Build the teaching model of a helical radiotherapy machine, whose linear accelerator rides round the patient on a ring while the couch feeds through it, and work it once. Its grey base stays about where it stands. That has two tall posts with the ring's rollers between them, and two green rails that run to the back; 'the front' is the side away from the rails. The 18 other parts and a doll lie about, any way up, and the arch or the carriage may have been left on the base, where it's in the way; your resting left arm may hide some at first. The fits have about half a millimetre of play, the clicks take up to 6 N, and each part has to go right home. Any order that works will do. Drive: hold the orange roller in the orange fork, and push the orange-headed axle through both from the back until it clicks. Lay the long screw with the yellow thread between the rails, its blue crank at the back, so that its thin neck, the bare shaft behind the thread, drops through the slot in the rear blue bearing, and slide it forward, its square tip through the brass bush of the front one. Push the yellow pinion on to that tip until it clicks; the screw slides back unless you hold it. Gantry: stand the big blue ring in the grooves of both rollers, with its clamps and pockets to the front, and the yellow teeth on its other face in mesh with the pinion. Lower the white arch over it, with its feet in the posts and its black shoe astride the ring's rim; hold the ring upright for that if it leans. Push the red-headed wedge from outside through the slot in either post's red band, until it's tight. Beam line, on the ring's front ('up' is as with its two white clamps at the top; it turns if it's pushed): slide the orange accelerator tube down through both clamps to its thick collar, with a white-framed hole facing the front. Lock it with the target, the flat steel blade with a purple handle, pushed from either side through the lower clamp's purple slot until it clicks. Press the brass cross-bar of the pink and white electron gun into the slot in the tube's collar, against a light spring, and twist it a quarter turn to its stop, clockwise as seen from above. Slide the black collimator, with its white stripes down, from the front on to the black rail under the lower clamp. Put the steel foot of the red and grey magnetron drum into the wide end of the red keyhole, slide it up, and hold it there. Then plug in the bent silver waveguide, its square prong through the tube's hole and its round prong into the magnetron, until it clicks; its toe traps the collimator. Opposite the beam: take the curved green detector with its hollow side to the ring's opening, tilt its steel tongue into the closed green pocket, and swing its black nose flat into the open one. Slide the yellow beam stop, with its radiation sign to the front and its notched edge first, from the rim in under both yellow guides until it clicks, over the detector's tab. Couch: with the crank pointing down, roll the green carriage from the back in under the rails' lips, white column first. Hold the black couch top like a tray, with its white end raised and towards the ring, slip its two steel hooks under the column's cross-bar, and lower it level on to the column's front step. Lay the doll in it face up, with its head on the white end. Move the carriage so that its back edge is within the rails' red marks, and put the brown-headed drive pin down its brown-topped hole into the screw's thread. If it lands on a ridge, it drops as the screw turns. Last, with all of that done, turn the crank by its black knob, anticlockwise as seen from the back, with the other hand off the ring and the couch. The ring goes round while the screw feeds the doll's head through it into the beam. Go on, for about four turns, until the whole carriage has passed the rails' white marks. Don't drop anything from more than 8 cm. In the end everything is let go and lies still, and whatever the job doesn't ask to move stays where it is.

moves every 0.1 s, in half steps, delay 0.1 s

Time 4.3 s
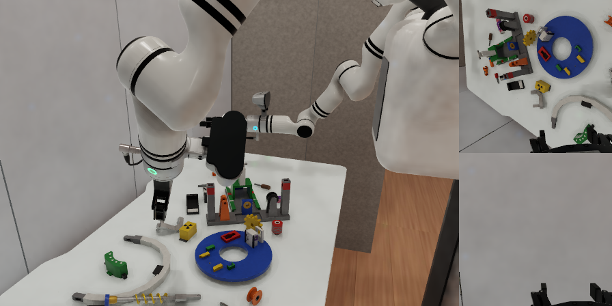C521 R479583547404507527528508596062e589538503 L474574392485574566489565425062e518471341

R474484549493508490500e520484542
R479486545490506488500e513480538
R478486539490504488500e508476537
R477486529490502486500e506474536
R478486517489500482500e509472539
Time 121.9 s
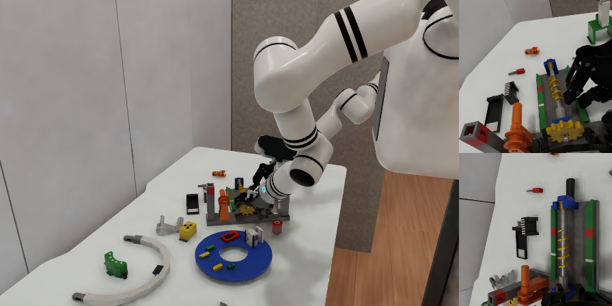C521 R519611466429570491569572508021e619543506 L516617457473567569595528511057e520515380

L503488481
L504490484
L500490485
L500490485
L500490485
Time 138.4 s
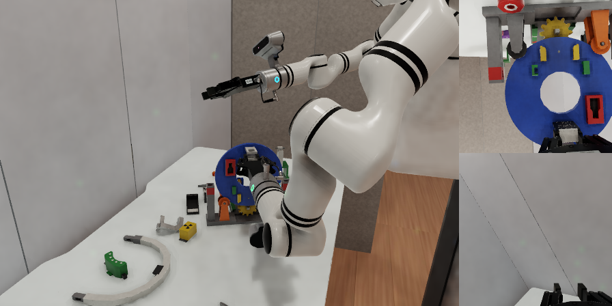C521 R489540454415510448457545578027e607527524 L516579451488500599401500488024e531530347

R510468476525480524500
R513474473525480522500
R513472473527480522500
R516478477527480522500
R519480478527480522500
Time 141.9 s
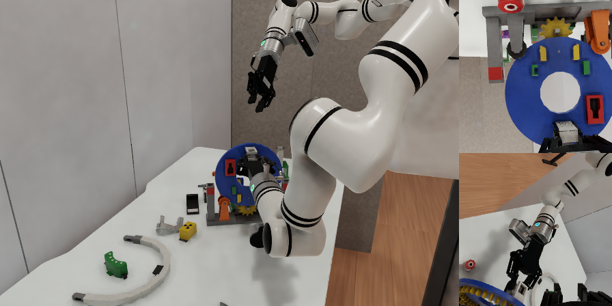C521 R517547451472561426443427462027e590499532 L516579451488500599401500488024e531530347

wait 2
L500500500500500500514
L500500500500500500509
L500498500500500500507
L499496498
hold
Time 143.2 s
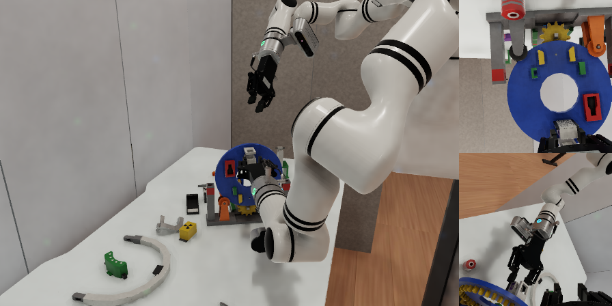C521 R517548451472561426443427462027e590499532 L517579447488501599401500488033e532529344

L502500479
L500498484
L500498484
L500498484
L501500483
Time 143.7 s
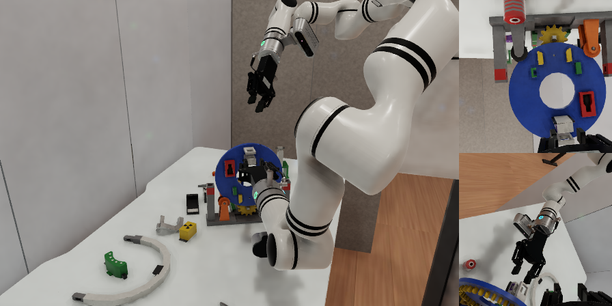C521 R517548451472561426443427462027e590499532 L517579443488501599401500488033e532528342

L501500487
L500500494
hold
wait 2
L471510494490494503495
L443520491483488505495
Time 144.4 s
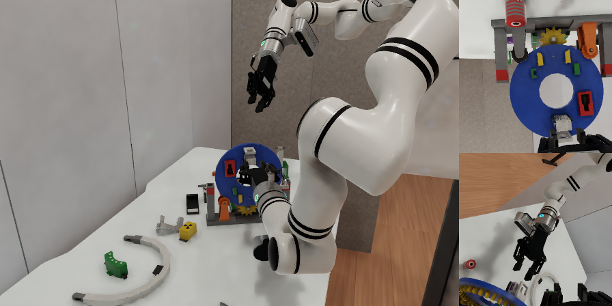C521 R517548451472561426443427462027e590499532 L517579441488502599401499488032e532528341

L439518490483488505500
L442520493482488503500
L436526495480486502500
L430528495480484502500
L458516497488492501500
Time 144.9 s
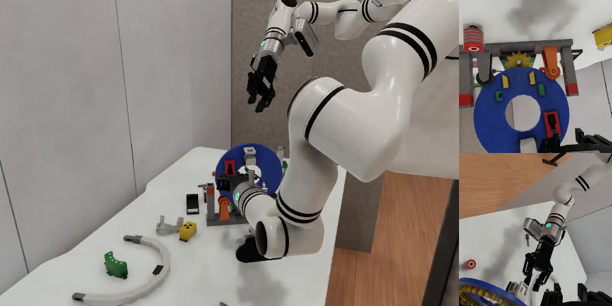C521 R517548451472561426443427462027e590499532 L501586439476518595403494477028e529522339

L459518495487492499500
L444526493483488499500
L431530492479484500500
L433530490479484498500
L434530487479484493500
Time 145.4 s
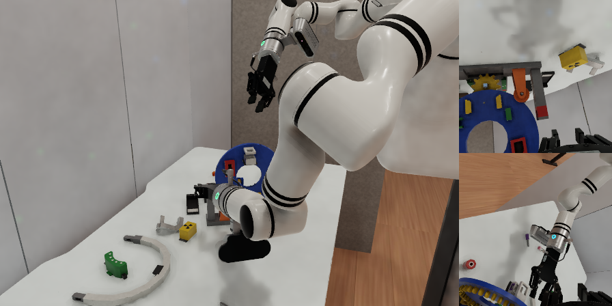C521 R517548451472561426443427462027e590499532 L488593437466532588406490468028e526519339

L440526486480486495500
L442524485480484495500
L440528479479482491500
L456524483483486490500e485484513
L459522480481486491500e487486512
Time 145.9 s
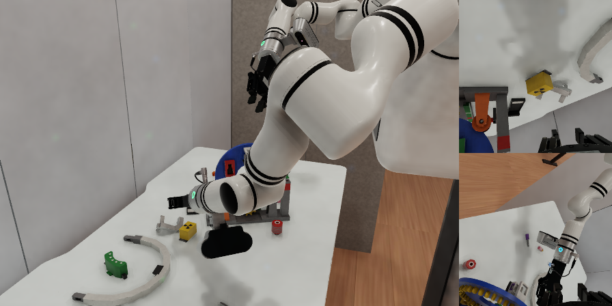C521 R517548451472561426443427462027e590499532 L473600433457550575411488456028e523516341

L454524476478482488500
L462524475481482483500
L473522478484484480500
L476516480480484481500
L476512482480484481500
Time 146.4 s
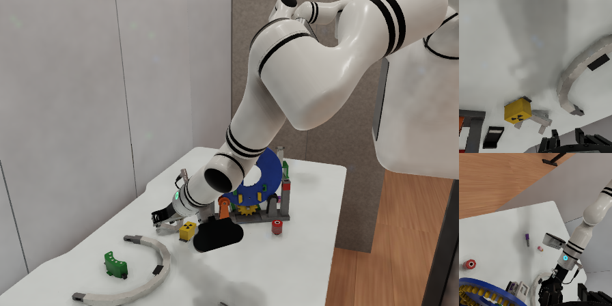C521 R517548451472561426443427462027e590499532 L465609424456569557416491446028e518509348

L482494501490492488500
L492500502492494488500
L507516490487492483500
L505512496489494484500
L503500512496500493500
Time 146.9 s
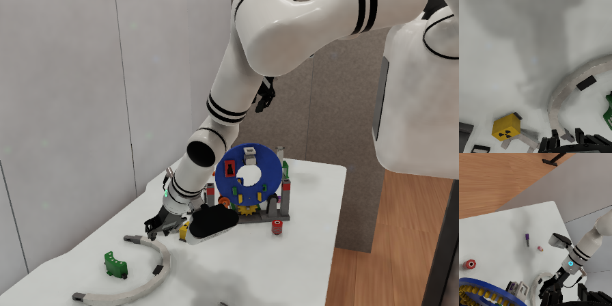C521 R517548451472561426443427462027e590499532 L463612420462582544421496439028e513499360

L505508503496498495500
L511514501495498491500
L510512506495498491500
L505506505498498494500
L508508506498500494500
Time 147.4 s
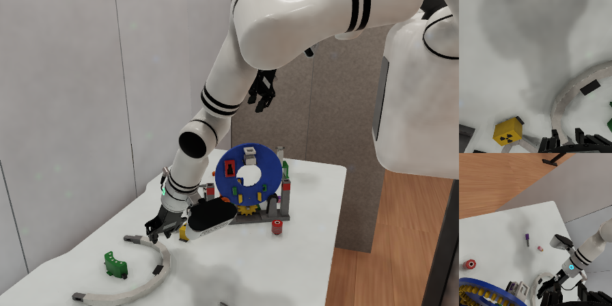C521 R517548451472561426443427462027e590499532 L465615420467586539422499438028e512499365

L507512504498500494500
L507512504
L505506505
L505502503
hold
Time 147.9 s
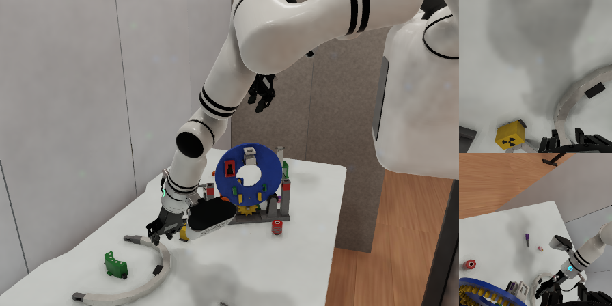C521 R517548451472561426443427462027e590499532 L465616420469587539422500438028e513501366

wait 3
L498512507
L495524512
L497528511
L503528510
L500524508
L500522508
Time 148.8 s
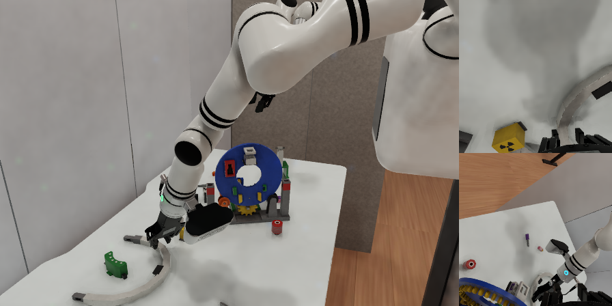C521 R517548451472561426443427462027e590499532 L463621423469587539422500438028e514507367

L499518504
L501516504
L501514504
L501512504
L502508501500502500472
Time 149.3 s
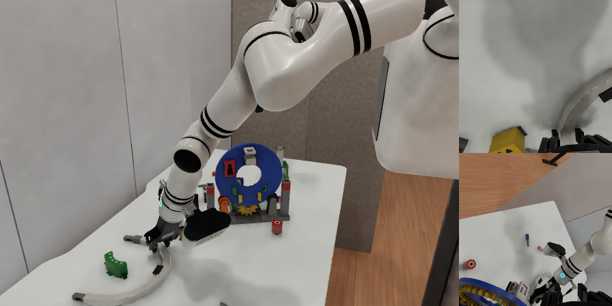C521 R517548451472561426443427462027e590499532 L462624424469587539422500438028e516511369

L502504499500502500472
L502502499500500500484
L502502499500500500485
L502502499500500500485
L502502499500500500485
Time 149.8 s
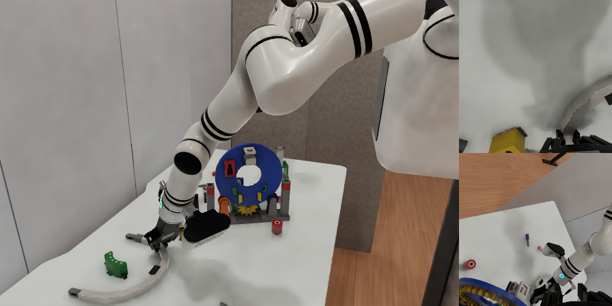C521 R517548451472561426443427462027e590499532 L462624424469586539422500438016e516511369

L502484499
L502466499
L494436502
L484416502
L482440503
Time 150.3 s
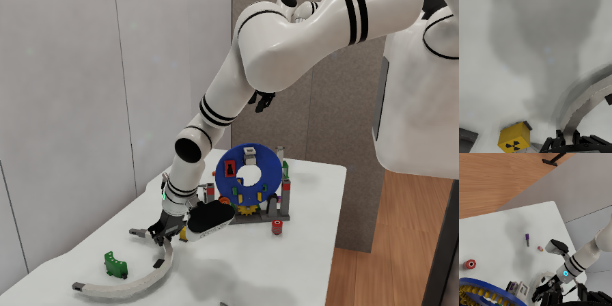C521 R517548451472561426443427462027e590499532 L465616424470587539422501438016e513504368

L482470503
L494492500
L498496501
L494496502
L492494502
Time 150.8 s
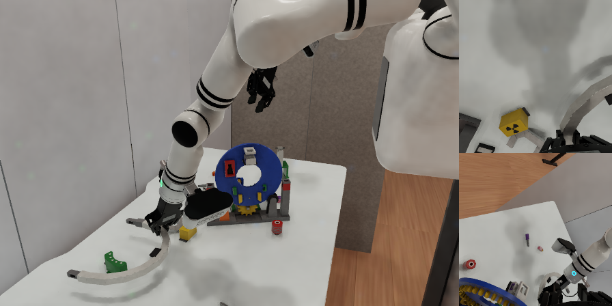C521 R517548451472561426443427462027e590499532 L464613424470587539421500438016e512498368

L496496501
hold
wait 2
L509474504503488489490
L521446509507478479490
L519434517508476477490
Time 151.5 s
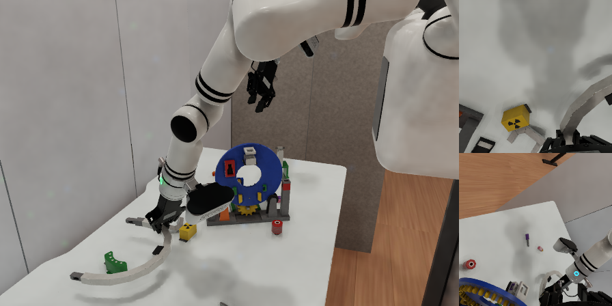C521 R517548451472561426443427462027e590499532 L466608425473588539428508431016e512493368

L518440518508474477490
L521450517508472475490
L524454518508472475490
L524456518506472476490
L524458518503472474490
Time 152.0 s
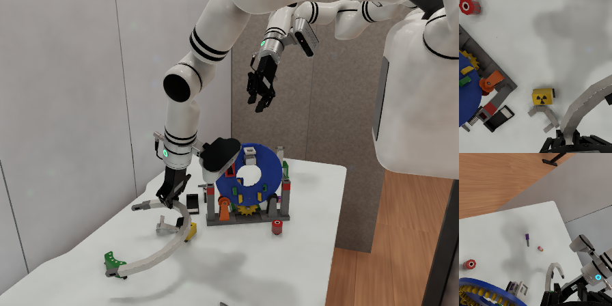C521 R517548451472561426443427462027e590499532 L472596429483591539452527416016e512482370

L526458518503474474490
L524456518503474474490
L527458513501472475490
L527458515499472475490e504480499
L529458515499472475490e503484497
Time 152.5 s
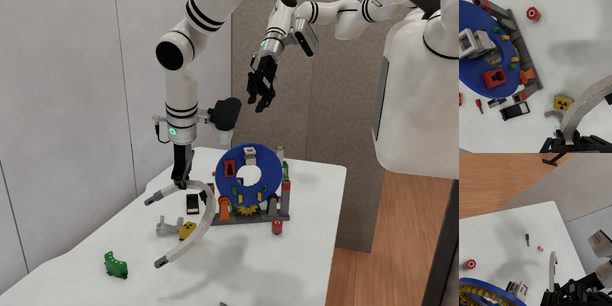C521 R517548451472561426443427462027e590499532 L478587432494592538481536409016e513475373

L527464507497472476490
L530466504495472474490
L534462511495472476490
L536466509493472477490
L538468508491472476490e503492503
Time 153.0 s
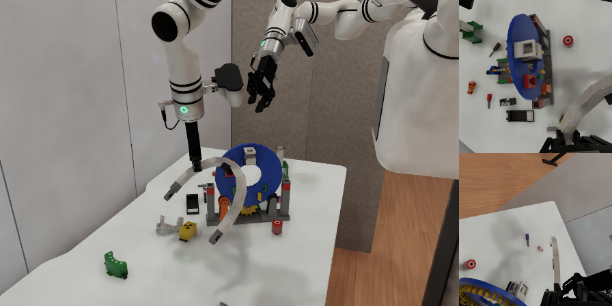C521 R517548451472561426443427462027e590499532 L486578434505594535515534407016e514470375

L529482506493480483490e499504496
L518500497495490491490
L516508491495490491490
L516504500495490491490
L519504503495492491490
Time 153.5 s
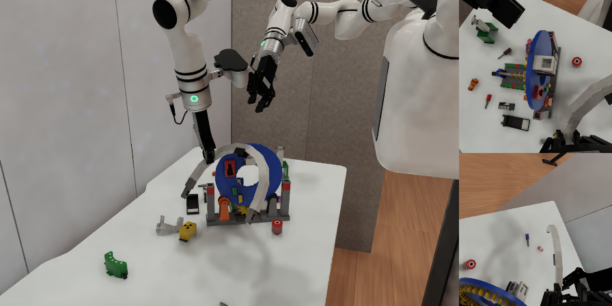C521 R517548451472561426443427462027e590499532 L492575435512594532535526410016e514470375

L514502504498496494490
L507502502
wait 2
L504502499
hold
R495500489
R492500479
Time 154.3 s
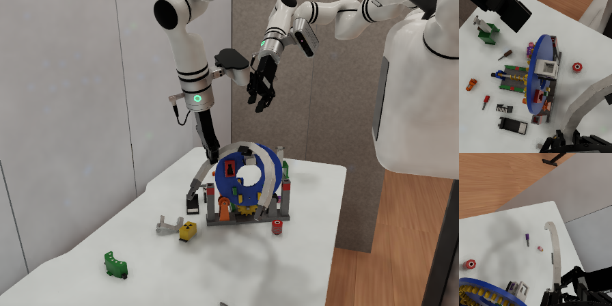C521 R517548451472561426443427462027e590499532 L494575436514594531537524410016e515470376

R486520465
R484536457
R490532463
R487522468
R489524474
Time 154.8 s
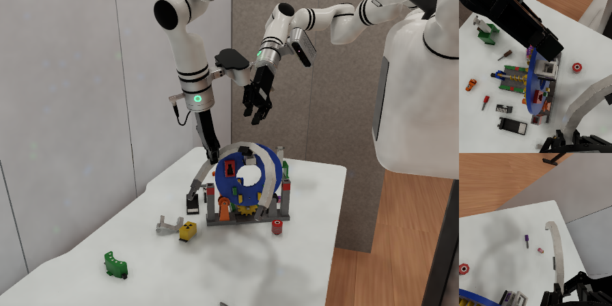C521 R514554443472561426443427462027e585503529 L494575436514594531537524410016e515470376

R489522474
R493512483
R494508487
R494510487
R494512487
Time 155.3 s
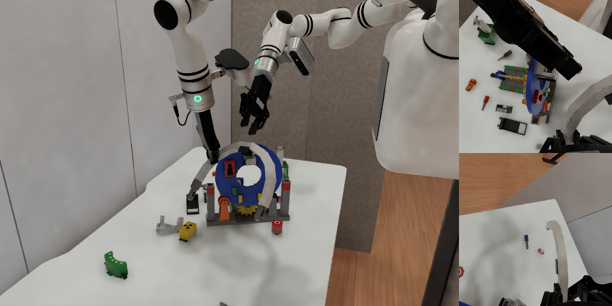C521 R513558439472561426443427462027e583505526 L494575436514594531537524410016e515470376

R493506491
R493506491
R495508489
R495510489
R495506491
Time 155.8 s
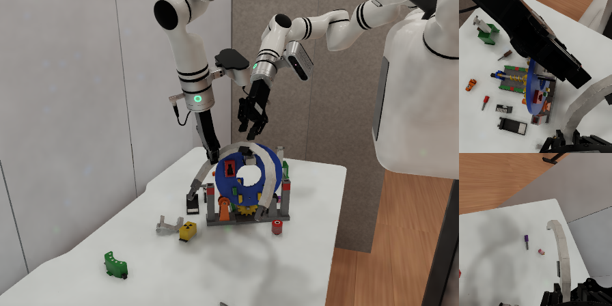C521 R512560436472561426443427462027e581506525 L494575436514594531537524410016e515470376

R497502497
hold
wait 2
R496504493504500499500
R493508483507498496500
R490508478508496498500
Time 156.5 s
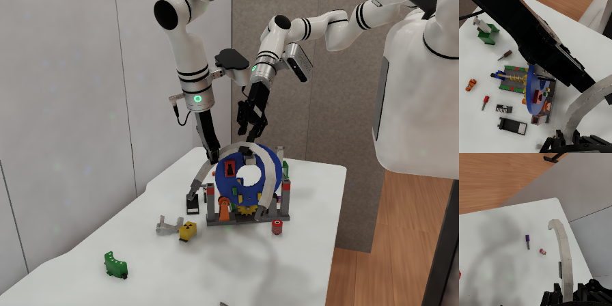C521 R511561435472563427442429461027e580506524 L494575436514594531537524410016e515470376

R492510477506496498500
R496508487
R497506488
R497510490
R497510488
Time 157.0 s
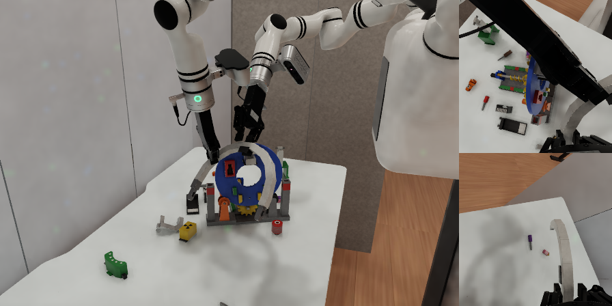C521 R510563431475565429442431457027e575505521 L494575436514594531537524410016e515470376

R495508491
R495508489
R495510489
R498506492
R499502496500500500473
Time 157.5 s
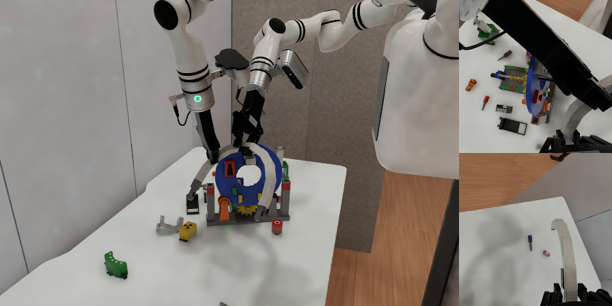C521 R509566429475565429442431457027e574507519 L494575436514594531537524410016e515470376

R499500498502500499473
R499500498502500499484
R500500500500498500485
R500500500500498500485
hold
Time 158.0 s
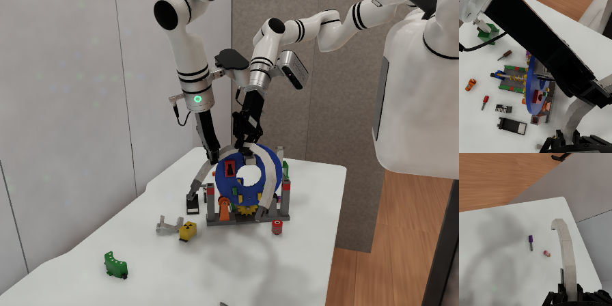C521 R509566429475566429442431456016e573506518 L494575436514594531537524410016e514470376

hold
hold
hold
L498500501500500500514
L498500501500500500509
L500500500500500500507
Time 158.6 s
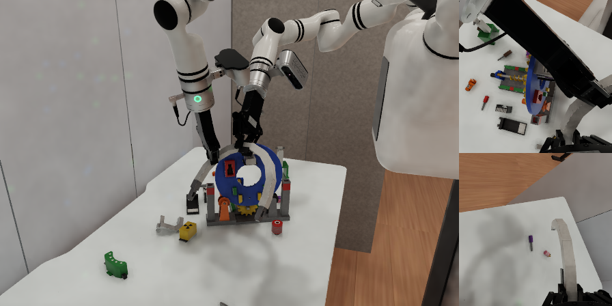C521 R509566429475566429442431457016e573506518 L494575436514594531537524410021e514470376

hold
hold
hold
L496484495
L495468489
L489448482
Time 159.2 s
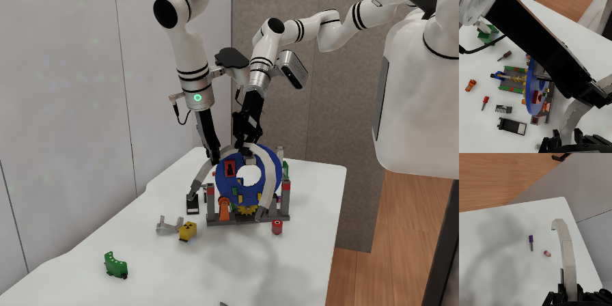C521 R509566429475566429442431456016e573506518 L494573435514594531537524410025e515469376

L488436480
L490456488
L495482497
hold
hold
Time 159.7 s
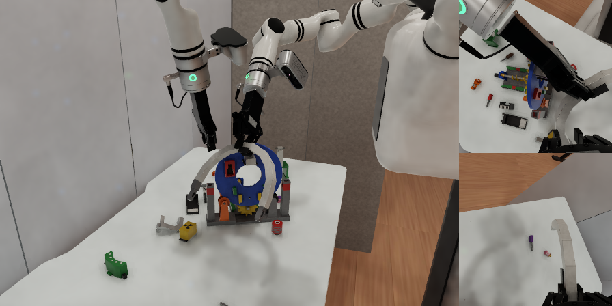C521 R509566429475566429442431456016e573506518 L492565432514594531537524410025e516464370

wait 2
L499476488508496498500
L498456478517490493500
L494468458526482490500
L497490447530480487500
L500512434529480484500e504548381
L499518436531478483500e507564386
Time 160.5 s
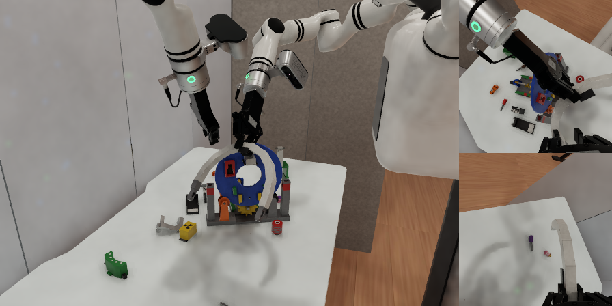C521 R509566429475566429442431456016e573506518 L493557426517582554547541422025e517466353

L504534426526478480500
L508534433526480480500
L504520463517488487500
L506526469513490486500
L508522483518492489500e511570466
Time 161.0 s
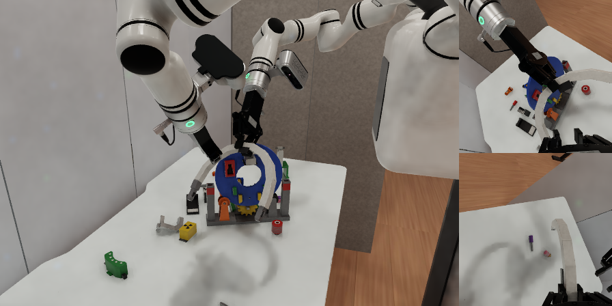C521 R509566429475566429442431456016e573506518 L494562414519568571561548437025e519479336

L507524481512492490500e514564467
L510532485506494490500
L509526495506496492500
L506522500507498494500
L506514500505498495500e508538492
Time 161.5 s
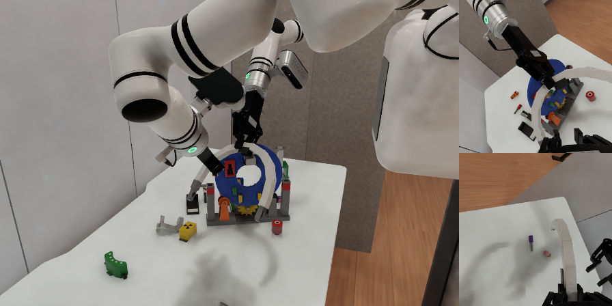C521 R509566429475566429442431456016e573506518 L495567412520561577566549444025e521489332

L504512505e508536492
L509520502
L509522502
L504516505
L502510501
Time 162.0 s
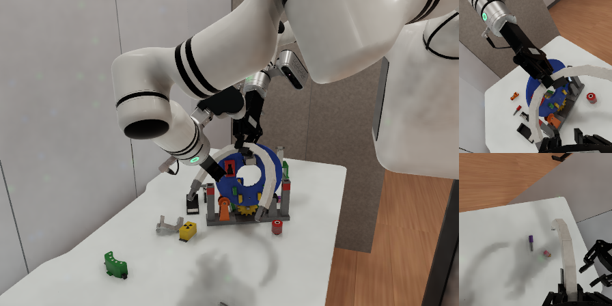C521 R509566429475566429442431456017e573506518 L496570413520560578567549445025e522495331

L502506499e503516497
L502504499e505514496
L504506499
L504504499
hold
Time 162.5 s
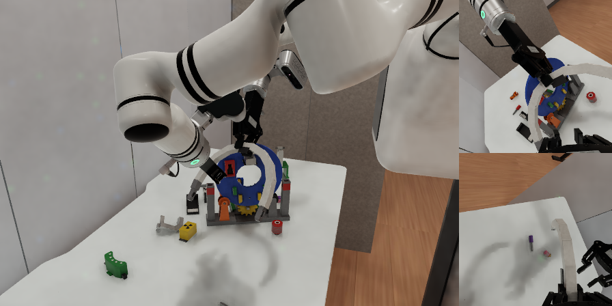C521 R509566429475566429442431456017e573506518 L496571413520560578567549445025e522496331

hold
hold
hold
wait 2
R503470510500506494490
R508442521501512489490
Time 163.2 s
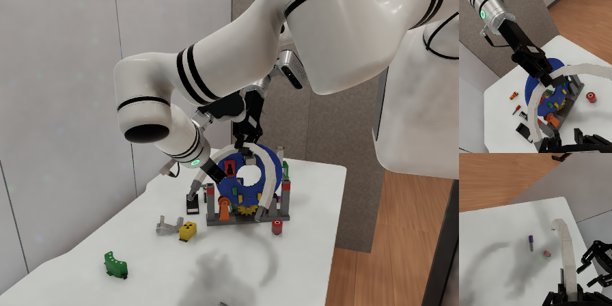C521 R509565429476566429440432457017e573505519 L496571413520560578568549445025e522497331

R505424526504520484490
R503428526506526477490
R502430522506526477490
R505434524506526477490
R505440524506528477490
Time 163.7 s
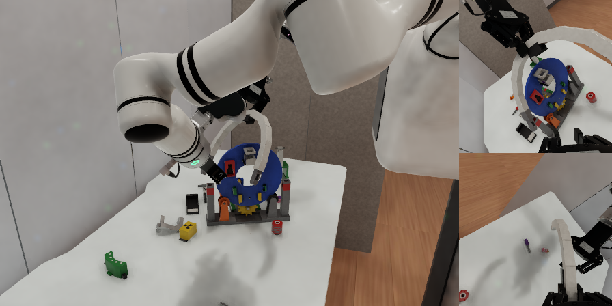C521 R511548433475572435420447471017e573489522 L496571413520560578568549445025e522497331

R502442522507530479490
R503448520507530479490
R503452520505530480490
R503458520505530480490
R502460522505532480490
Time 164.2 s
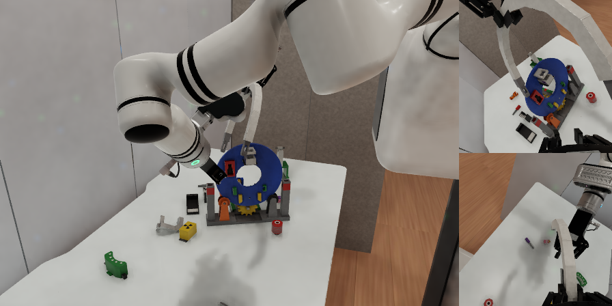C521 R513536438475580445406467494016e573473520 L496571413520560578568549445025e522497331

R502466520505532482490
R502470520506534484490
R502474520506534484490
R503476520506532484490
R502484520504534484490
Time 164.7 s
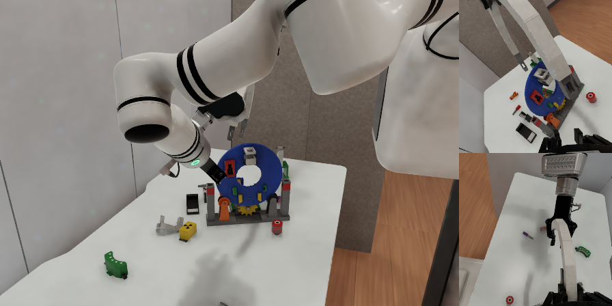C521 R514528443475587457404485525016e575461516 L496571413520560578568549445025e522497331

R501488518504536484490
R503494518504536486490
R504496515504534486490
R505504517505534488490
R503508520505536488490
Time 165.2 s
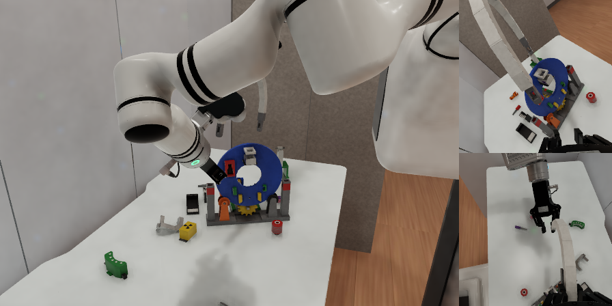C521 R516528447476592468417498555016e576454511 L496571413520560578568549445025e522497331

R503512518505536488490e509464474
R503516518506536490490e513454465
R500514508504534493490
R502518506504534493490
R501520502503534495490e529424403
